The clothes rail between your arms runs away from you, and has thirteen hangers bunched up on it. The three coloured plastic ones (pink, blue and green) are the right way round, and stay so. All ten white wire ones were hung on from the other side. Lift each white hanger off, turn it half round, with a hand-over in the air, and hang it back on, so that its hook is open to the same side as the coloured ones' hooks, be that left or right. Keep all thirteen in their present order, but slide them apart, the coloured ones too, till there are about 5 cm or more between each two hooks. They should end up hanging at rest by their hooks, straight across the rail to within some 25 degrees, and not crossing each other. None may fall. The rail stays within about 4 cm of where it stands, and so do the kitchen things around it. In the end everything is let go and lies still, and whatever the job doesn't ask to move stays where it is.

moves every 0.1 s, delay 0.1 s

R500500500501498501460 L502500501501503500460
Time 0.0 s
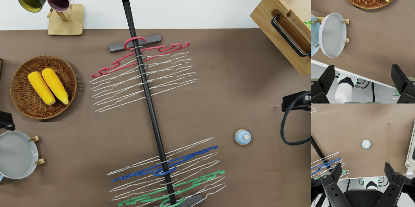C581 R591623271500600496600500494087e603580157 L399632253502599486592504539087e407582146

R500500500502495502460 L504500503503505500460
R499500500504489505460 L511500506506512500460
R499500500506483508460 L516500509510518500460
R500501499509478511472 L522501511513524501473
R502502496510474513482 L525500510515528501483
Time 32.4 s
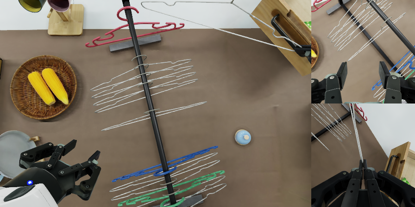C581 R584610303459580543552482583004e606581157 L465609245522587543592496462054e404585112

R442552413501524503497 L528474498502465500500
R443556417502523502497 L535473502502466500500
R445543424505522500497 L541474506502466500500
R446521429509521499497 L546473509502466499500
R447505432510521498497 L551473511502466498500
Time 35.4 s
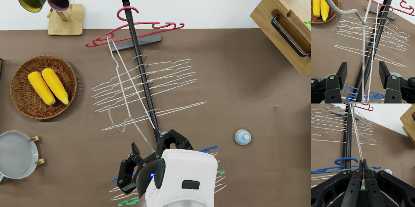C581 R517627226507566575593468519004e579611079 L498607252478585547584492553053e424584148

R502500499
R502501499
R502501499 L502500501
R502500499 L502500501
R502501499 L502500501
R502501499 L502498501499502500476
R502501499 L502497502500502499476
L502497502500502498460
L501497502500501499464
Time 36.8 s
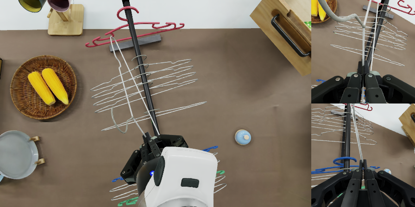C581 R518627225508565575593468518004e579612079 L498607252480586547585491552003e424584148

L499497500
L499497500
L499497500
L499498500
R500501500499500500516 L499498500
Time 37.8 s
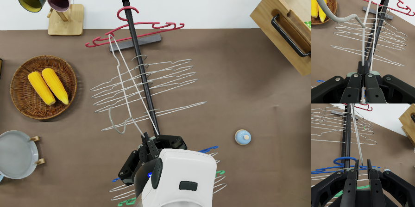C581 R518627225508565576593468518020e579612079 L498605252481586548585491551003e424584147

L501503500
L501503500
L501503500
L501503500
L501503500
R498494493 L498500507
R497488487 L495496513
R498482482 L484495521499501501497
R500478478500498500500 L475494528499503501497
R512483488499491499500 L456497529498511504497
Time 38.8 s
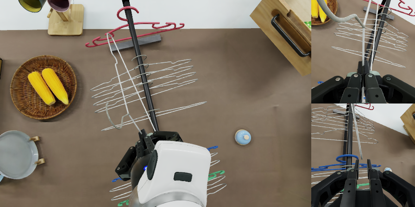C581 R517625222506567574593469520020e582611078 L495606255480586547586492551003e423584147

R524490499498485498500 L441500526497519506497
R535498510496477498509 L429502517497525508497
R539505517494471499509 L422503507498528511497
R537510520493467500508 L423505501499530512497
R532513521492466501500 L426507498499531513497
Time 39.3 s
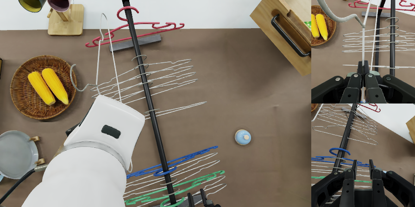C581 R528621222492571570586469540028e595607079 L473606266488588546597500526003e419582140

R527512520493465502500 L433511503500531512497
R523510519494465502500 L438514508501532511497
R518507518494465502500 L446517514501533510497
R515506517495466502500 L452519517501534510497
R508505515495466502500 L459521519501534509497
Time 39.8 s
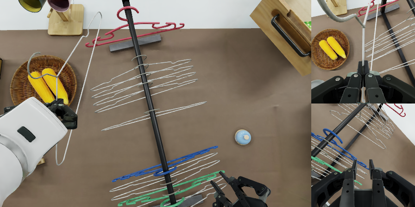C581 R540626230465578552561478576028e616595091 L446609272495587549598514486003e415582129

R502504513494466502500 L464522520501535508497
R496500512494466502500 L467525518500535506497
R493498513494466502500 L469528518500536504497
R492497514494466502500 L473535519499536502497
R491497515494466502500 L476541520499536501497
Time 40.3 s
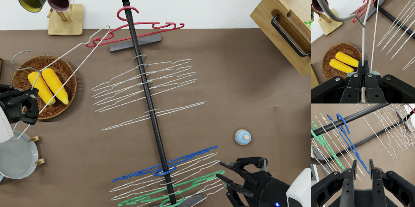C581 R543631233448582525525487596028e625588108 L428617279510587549582521446003e411582131

R491498517494466502500 L495552531500533501497
R492500518494466502500 L513561542500530501497
R491505518494467502500 L535562554500526501497
R491510519494469502500 L549559563499523501497
R484519514497478502500 L558546571499519501497
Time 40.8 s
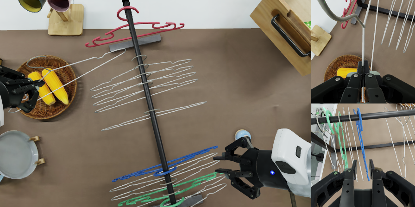C581 R542635235443582492484498599028e622581128 L424636291527587542556522420003e408583144

R478526510499486501500 L562534577499517501497
R473529502501492502500 L564525575499514500497
R471527497502495502500 L565522571499512500497
R475522497503498503500 L564521562499510500497
R479519497504500504500 L562521554498509500497
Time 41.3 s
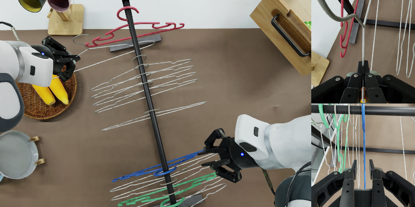C581 R535648236447582478468504595028e614579140 L442649316533586538543523412003e412590170

R482516497504500504500 L556520543498507500497
R484514498504501504500 L549518534497504500497
R484514498504501504500 L541515524497503500497
R484514498504501504500 L535513517497501501497
R486512499504501503500 L526509510497501501497
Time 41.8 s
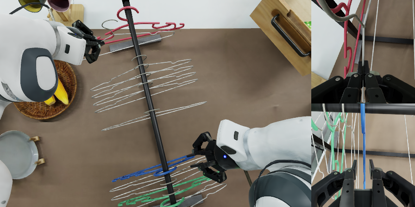C581 R529656234447582478467504594028e612579142 L457655330536585538537523410003e417601187

R488510500504501503500 L518506504496500502497
R489507501504500503500 L513504500496500502497
R489505501504500504500 L510503497496500502497
R490505501504501504500 L510504496496500502497
R490505502504501504500 L510505495496500502497
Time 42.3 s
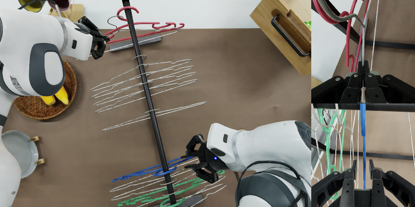C581 R525661233447582478467504594028e610579143 L461656333537585537537523410003e419604190

R490505501504501503500 L509505497497500502497
R490505501504501503500 L507504498
R492502502504501503500 L504503500
R494499503504501503500
R496497504504501503500
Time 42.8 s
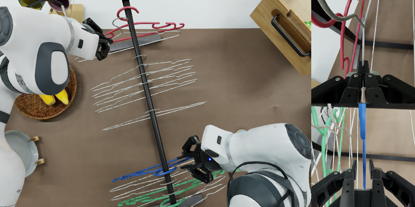C581 R523665232447582478467504594028e609578143 L463657332535587535537521410003e419606191

R497496504504501504500
R497495504504501504500 L499499499
R497495503504500504500 L499499499
R498496502503500503500 L499499499
R499496500 L499499499
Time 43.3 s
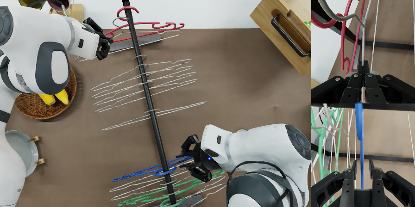C581 R522665233445581480468501595028e609578143 L463657333535587535537521410003e420606191

R500497498 L499499499
R501497498 L499500499
R502498498 L499500499
R502499499
hold
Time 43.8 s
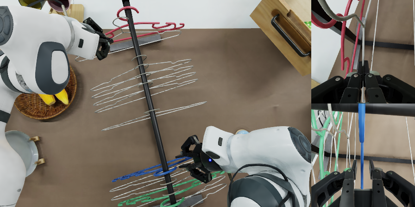C581 R521664233444581481468499595028e610578142 L463657333535587535537521410003e419606191

hold
hold
hold
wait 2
R500501501500500499472 L505503500500500499497
R500501501500500499472 L511506502501500498497
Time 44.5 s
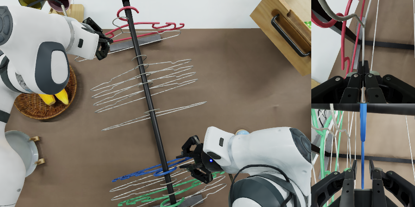C581 R522664233444581481468499595028e610579142 L463657333535587535537521410003e420606192

R500501501500500499473 L516510503
R500501501500500499489 L520514505
R500501501500500499495 L519517507
R500501501500500499495 L518519509
R500501501500500499495 L515519509502498499497
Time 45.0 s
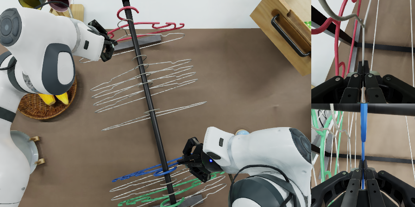C581 R522664233444581481468499595005e610578142 L467660332537587533536520409003e420607192

L512519509503498499497
R499497507500501500495 L509518508503498499497
R498493512500502500495 L507518506502499499497
R496492520 L506513505
R494491525499503500495 L505508505
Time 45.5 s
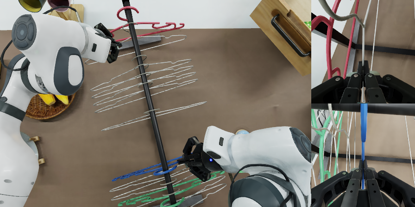C581 R522663234444581482468499595005e610579143 L469666333536587533537520409003e421608194

R491493535499504500495 L505504505503499499497
R488495543498504501495 L505503505503499499497
R486496549498503501495 L505503505503499499497
R485497552497502501495 L504503503
R486498544497501501495 L503502502
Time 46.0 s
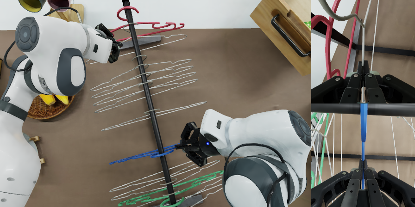C581 R519662246444581486473497596005e603579149 L470667334536586535537521410003e421609194

R488497536 L502501501
R491498526498498501495
R492497520498498502495
R494498516498498502495
R495500514498498502495
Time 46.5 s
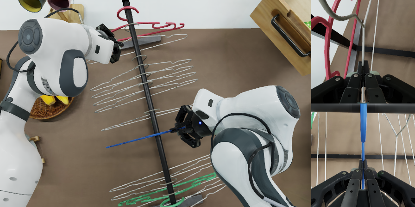C581 R515664258444582486474499597005e594581159 L470668334536586536538522410003e422609194

R497499510498498502495
R498499506
R500499504
R500498502
hold
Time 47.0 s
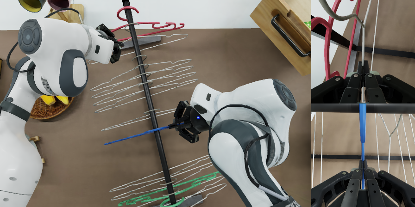C581 R515664261444581486474499597005e592582161 L471668334537586536538521410003e422609194

hold
hold
hold
R499498500
R498498499
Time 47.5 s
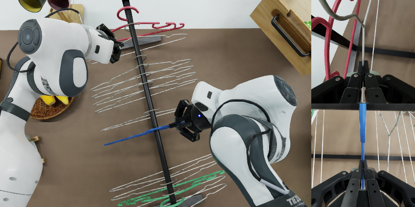C581 R515664261443581484473500596005e592583162 L471668334537586536538521410003e422609194

R498498498
R498498498
R498498498
R499498498
R499499499
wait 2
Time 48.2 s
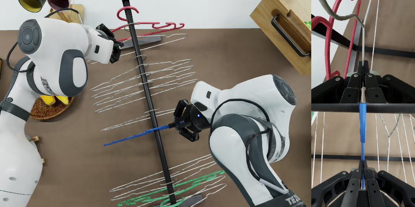C581 R514664261443580484472500596005e592583162 L470668334537586536538521410003e422609194

hold
R501499499500500500517 L500500500500500500514
R501499499500500500517 L500500500500500500514
R501499499500500500517 L500500500500500500514
R500499499500500500507
hold
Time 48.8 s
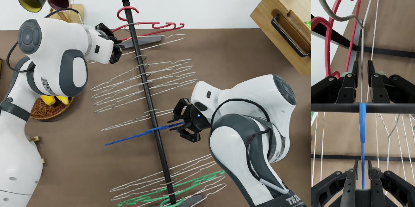C581 R515664261443580484472500596022e592583162 L470668334537586536538521410017e422609194

hold
hold
hold
hold
hold
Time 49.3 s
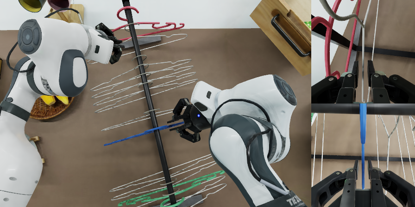C581 R514663261443580484472500596022e592583162 L470668334537586536538521410017e422609194

hold
R506494500
R510488502
R517476504 L497492497
R522466506 L494485494
R535464507 L488472489
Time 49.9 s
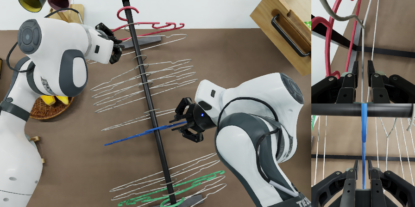C581 R517659261442580483472500596022e593582161 L470667334537586536538522410017e422608193

R546466508 L484463483
R564481501499501500506 L478453473
R577495494498500503506 L473447464
R585509484498498506505 L469443450497498499500
R587517476498497508500 L467441438496495499500
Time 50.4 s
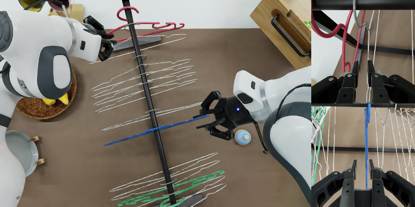C581 R536649263440578483472500596028e600581158 L465651331537585539539524411017e419602187

R585522469498497510500 L468444425495491498500
R581524465498497511500 L469448416495488497500
R574528462498496511500 L473459412494485496500
R569531461498496511500 L476469410494484496500
R542536465499497507500 L481483423495486497500
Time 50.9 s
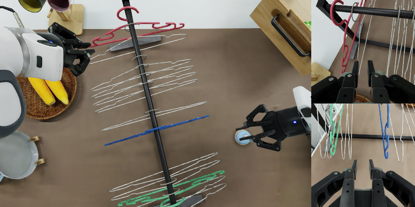C581 R570657253431568477470501595028e608580154 L456627310536583542549521415017e414588166

R517540470499498504500 L484493437495488499500
R488539476 L489503458496491501500
R471537482 L492508476497494502500
R468531489 L495510488498496502500
R470526493503500499500 L497509494499497502500
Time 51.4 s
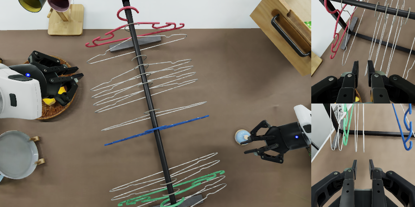C581 R574670243427563473467503594028e610580153 L452622292536583542557516420017e411583147

R476521495504501499500 L498507497499497502500
R480519496504502500500 L498504498500497502500
R482518496503502500500 L498502498500497502500
R482519496503502500500 L499500498
R484517497503502499500 L500499498
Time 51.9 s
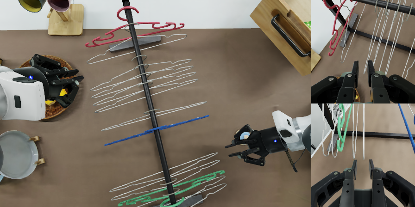C581 R565677240428563472466502594028e609580153 L452624292534584542559516421017e411582147

R486516498503502499500
R488513499503502499500
R490512499503502499500 L498501501
R490512500503501499500
R490512500504501499500
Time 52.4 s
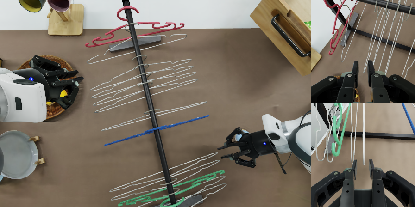C581 R560682238428563472466503594028e608580153 L452624291533584542559516421017e411582146

R490512500504501499500
R491512500503501499500
R494510501503502499500
R497508502503502499500
R499506503503502499500
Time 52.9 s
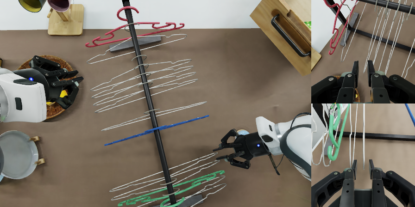C581 R556684237428563473466502594028e607580153 L451624291533584542560516421017e411582146

R499505504503501499500
R499504504503501499500
R499503502
R500502501
hold
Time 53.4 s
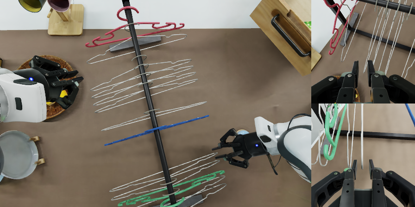C581 R556685238428565474467501594028e607580153 L451624291533584542560516421017e411582146

hold
hold
hold
hold
hold
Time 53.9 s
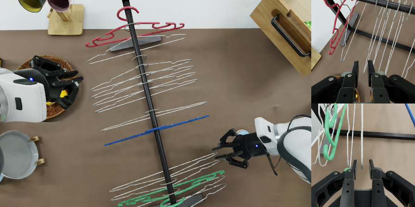C581 R556685238428565475467500594028e607579153 L451624291533584542560516421017e411582146

hold
hold
hold
R500500500500500500472
R500500500500500500472
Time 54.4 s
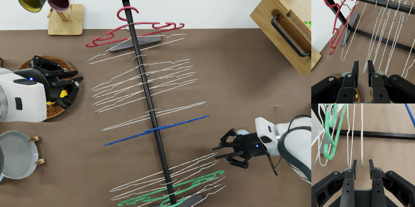C581 R556685238428565475467500595027e608579153 L451624291533584542560516421017e411582146

R500500500500500500473
R500500500500500500489
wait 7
R501496500
R501492500
R502487500
R502483500
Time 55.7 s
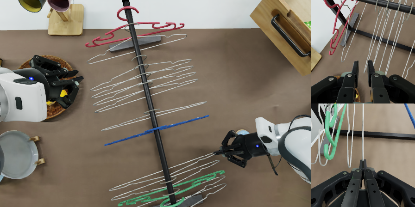C581 R556685238428565476468499595003e608579152 L452624291533584542559517421017e411582146

R503481500
R503481499
R503485498
R503489497497499499498
R503493497496499499498
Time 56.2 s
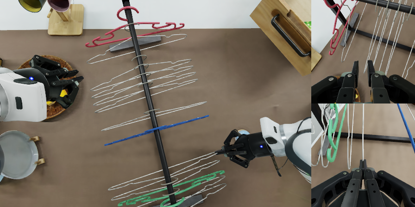C581 R556680239427564478468496595003e609579150 L452624291533584542559517421017e411582146

R503495497496499498498
R503496497496499498498
R502496497496499498498
R502496499497499498498
R502497500
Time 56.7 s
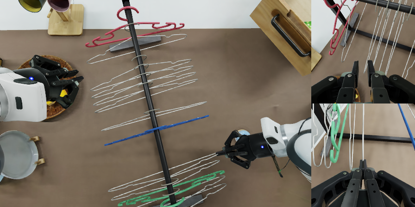C581 R557679238427564476468499595003e610579149 L452624291533584542559517421017e411582146

R501498501
hold
hold
R500502500
R500502500
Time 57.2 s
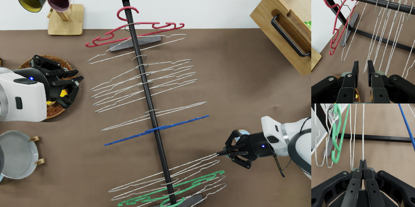C581 R557678238428565475468500595003e610579149 L452624291533584542559517421017e411582146

R500502500
R500502500
R500502501
hold
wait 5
R504495501 L500499499500500500537
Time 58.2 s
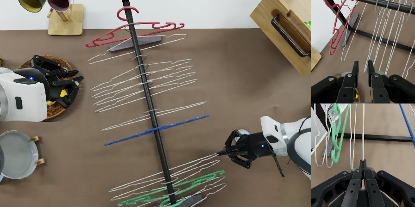C581 R557679238428565475468501595003e610579150 L452624291533584542559517421017e411582146

R509492501501499501498 L500499498500500500537
R516487503 L500498497500499500535
R522484504 L500497496500498500522
R530481508 L501494493500497499510
R536480511 L501492490499495499500
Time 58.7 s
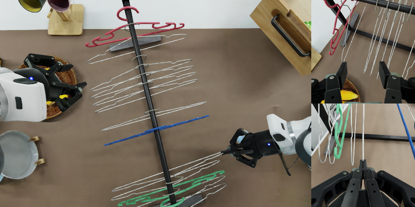C581 R561676239428565475467500595003e610579150 L452624291533584542559517421054e411582146

R546478516 L501489485499493498500
R554477521 L502487481499491498500
R565476527 L503485474498488498500
R572476532 L503484469498486498500
R576475533 L502483464497483498500
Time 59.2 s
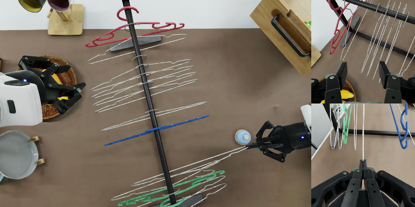C581 R580666246427564476469500595003e611580153 L453618289533583545566514426054e410582142

R578474533 L501482460497481498500
R575466525500499499498 L500481458497480498500
R571458518500500498498 L500481457497479498500
R551443510501506499497 L500482458497477498500
R533431504501512499498 L500483459497476498500
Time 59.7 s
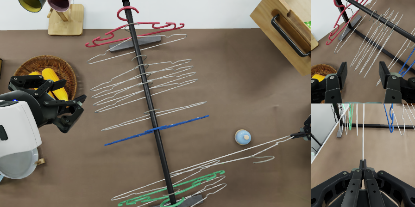C581 R609652254426564477471500596003e611583165 L456609277529583548580507440053e410582132

R507431500501521500497 L501485461498475497500
R487433498501528501497 L501486462498474497500
R467446491502532502498 L503488464498474497500
R452459484503535503498 L506489465498473497500
R432475475504535504498 L513490468498472497500
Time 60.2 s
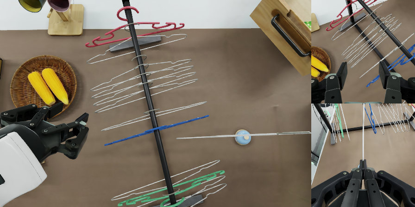C581 R613630257426567498499501600003e615581151 L461600264522583551593498463053e411582122

R417487469505534505498 L518490470498471497500
R407497466506532504498 L526489473498471497500
R405504466507531503497 L531487475498471496500
R408509467508530503497 L537485478498470496500
R412511469508530503497 L541484480498469496500
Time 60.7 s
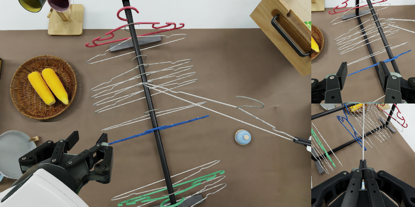C581 R582622251430565531537495593003e617584112 L473597252511585552599491494053e415583118

R419513467508530502498 L547484483498469495500
R425513466507530502497 L552483486498469494500
R430512466507530501497 L551484490499471494500
R434510467507530500498 L549484494499474494500
R436507469507530500497 L533494506500481495500
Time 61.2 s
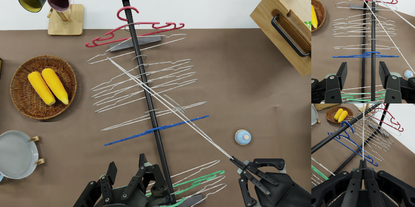C581 R545624239444562556564489576003e609596089 L492593241497586550595486529053e422583124

R437505470508530499497 L518505516500487495500
R444503474508528499497 L505516524500492496500
R451500477508525499498 L498523526501494498500
R468494485507520499498 L499522524503496499500
R480491490506515500497 L500521520504497500500
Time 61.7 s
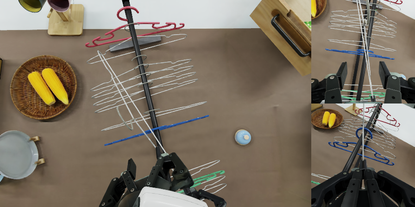C581 R517629225466560573583483553003e593610076 L498597244495588546590484540053e423583135

R494490497504510500498 L500520517505497500500
R501490501503507501498 L499519516505497500500
R505491503502504501497 L497518516505497500500
R505493503502503501497 L496517516505497500500
R505494502502503501498 L496511513505497500500
